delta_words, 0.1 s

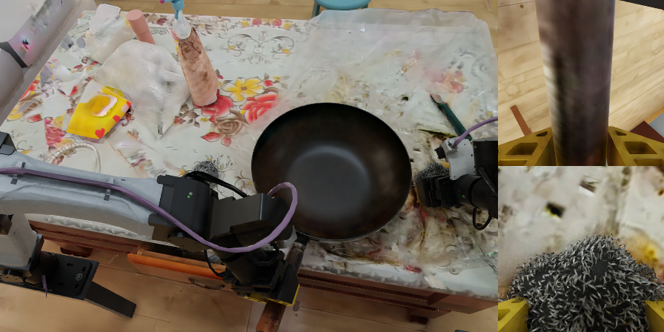R 341 696 372, -14 78 61, 98 0 22, 63. L -11 599 124, 44 81 -38, 82 -54 -20, 29. Camera 711, -8 84 53, 99 10 0

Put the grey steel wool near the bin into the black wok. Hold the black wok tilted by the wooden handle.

R right 3 up 16 away 4 tipaway 2 close 41 L right 0 tipaway 0 close 29
